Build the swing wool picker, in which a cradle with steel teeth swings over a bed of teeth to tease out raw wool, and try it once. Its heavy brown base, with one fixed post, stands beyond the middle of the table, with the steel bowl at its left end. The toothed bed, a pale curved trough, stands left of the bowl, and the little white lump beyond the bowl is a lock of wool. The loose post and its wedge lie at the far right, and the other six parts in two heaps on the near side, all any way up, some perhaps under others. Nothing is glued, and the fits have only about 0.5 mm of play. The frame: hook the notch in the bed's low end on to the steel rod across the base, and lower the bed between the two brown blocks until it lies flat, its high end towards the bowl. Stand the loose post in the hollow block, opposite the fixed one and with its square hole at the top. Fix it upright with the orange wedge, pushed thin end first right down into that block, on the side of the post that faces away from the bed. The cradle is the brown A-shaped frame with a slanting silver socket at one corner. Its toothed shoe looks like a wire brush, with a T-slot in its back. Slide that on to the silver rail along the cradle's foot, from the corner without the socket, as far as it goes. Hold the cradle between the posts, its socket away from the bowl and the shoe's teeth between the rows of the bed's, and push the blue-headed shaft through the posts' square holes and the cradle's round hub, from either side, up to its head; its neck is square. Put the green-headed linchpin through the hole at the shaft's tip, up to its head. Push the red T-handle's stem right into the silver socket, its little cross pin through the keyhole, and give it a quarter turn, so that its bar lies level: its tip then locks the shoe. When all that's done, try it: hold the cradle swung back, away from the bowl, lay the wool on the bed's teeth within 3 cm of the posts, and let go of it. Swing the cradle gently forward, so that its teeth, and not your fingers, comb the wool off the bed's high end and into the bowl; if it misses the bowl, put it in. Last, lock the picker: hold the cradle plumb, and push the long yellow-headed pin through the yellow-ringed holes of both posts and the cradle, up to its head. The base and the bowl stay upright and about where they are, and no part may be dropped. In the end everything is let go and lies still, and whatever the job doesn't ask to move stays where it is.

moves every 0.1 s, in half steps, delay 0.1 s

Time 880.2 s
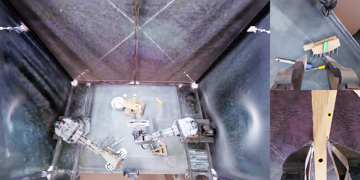C565 R509738321507523597401517503022 L476762233490599507429498430033

R459496524500518496490 L490506432504510508500
R455498522500518494490 L492506428504510508500
R453498524500520494490 L488508425505510510500
R467496522500514498490 L489506441502508508500
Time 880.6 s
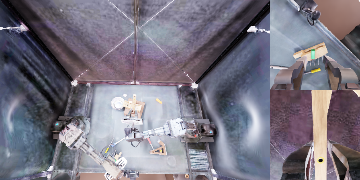C565 R501739325518522596403522514022 L475762221486599510425496434033

R473502519500512498490 L490506454502506506500
R473508515500512498490 L494502464
R475510515500512498490 L494504468502502504500
R481506515500510500490 L495504474
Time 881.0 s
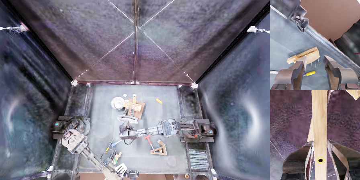C565 R497742327526521594405525521022 L474763215484598511423495436033

R489504511 L495504480
R492504506 L495504488
R494504504 L498502492
R494504504 L498502492
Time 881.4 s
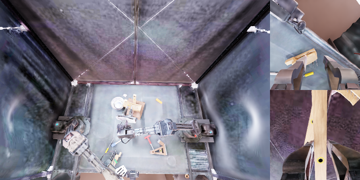C565 R496745328529521593406526523022 L474763214484598511423494436033

R494506504500502504490 L498502494
R494504506 L498504494
R496498504 L498502494
R498492504 L498500494
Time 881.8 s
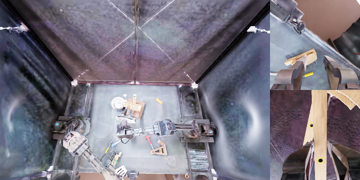C565 R495747328529521593406526524022 L474763213484598511423494436033

R498490504
R498490504
R498490504
R498490504
R498492504
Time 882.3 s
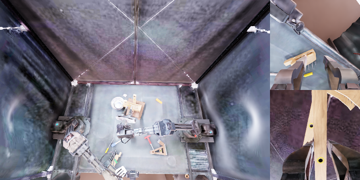C565 R495747329529521593406525524022 L473763213483598511423494436033

R498494500
R500492500
R500494500
R500494498
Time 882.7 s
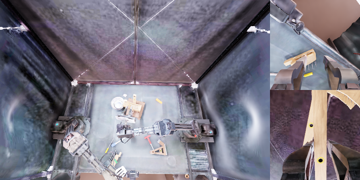C565 R495746329529521593406525524022 L473763213483598511423494436033

R500496498
R500496498
R500494500
R500496498
R500496500
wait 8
R500506500500504500490
R500512498498506500490
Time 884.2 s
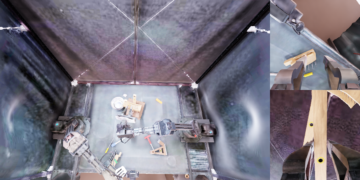C565 R495745329529522593406523524022 L473763213483598511423494436033

R498520498498506498490
R498530500500504496490
R498532502
R500530502
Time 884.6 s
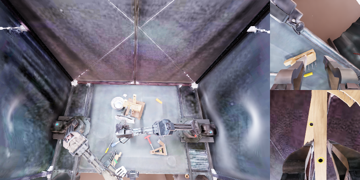C565 R494747328531523592406522526022 L473763213483598511423494436033

R500526504
R500522504
R498518506
R496518504
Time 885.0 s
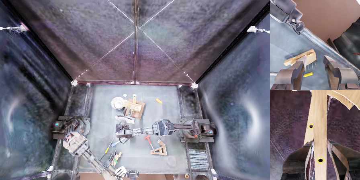C565 R494747328531523592406522526022 L473763213483598511423494436033

R494518504
R494520506502500494490
R500518502504500500490
R506520500504500508490
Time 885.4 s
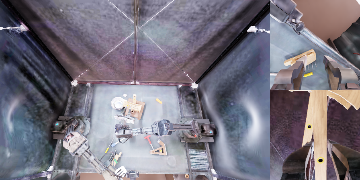C565 R493747328531523592406521527022 L473763213483598511423494436033

R514520497505500512490
R516518495505500514490
R514518497502500508490
R514518493502498508490
